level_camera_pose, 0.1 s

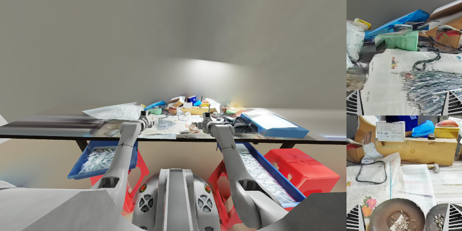R 241 461 749, -2 44 90, 100 1 2, 119. L -201 457 752, 2 44 90, 100 -1 -1, 119. Base. Camera 555, 1 46 89, 100 -1 0
R560615437498544590600501502119 L450614438502544590600499499119 B500500500

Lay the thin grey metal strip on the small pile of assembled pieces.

B511499499
